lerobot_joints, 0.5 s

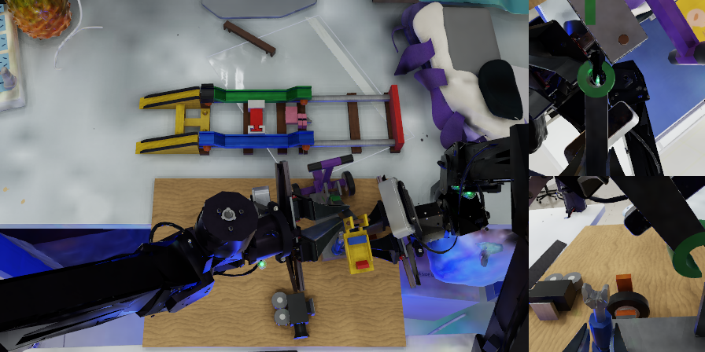R joints 0 117 50 -74 -77 -138, 207 -135 67, -17 97 -16, 98 15 -10, 11. L joints -59 95 45 33 11 -138, 223 -117 152, 32 -91 -27, 81 12 57, 12. Camera -5 -2 855, 37 -2 -93, -4 -100 1
{"right_j1.pos": -0.2, "right_j2.pos": 117.3, "right_j3.pos": 49.6, "right_j4.pos": -73.5, "right_j5.pos": -77.4, "right_j6.pos": -138.3, "right_grip.pos": 13, "left_j1.pos": -59.2, "left_j2.pos": 94.6, "left_j3.pos": 45.2, "left_j4.pos": 33.2, "left_j5.pos": 11.1, "left_j6.pos": -137.9, "left_grip.pos": 13}

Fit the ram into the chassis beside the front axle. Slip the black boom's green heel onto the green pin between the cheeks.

{"right_j1.pos": -0.1, "right_j2.pos": 117.9, "right_j3.pos": 49.5, "right_j4.pos": -73.0, "right_j5.pos": -77.1, "right_j6.pos": -138.6, "right_grip.pos": 0, "left_j1.pos": -59.2, "left_j2.pos": 94.7, "left_j3.pos": 45.1, "left_j4.pos": 33.2, "left_j5.pos": 11.4, "left_j6.pos": -137.9, "left_grip.pos": 0}
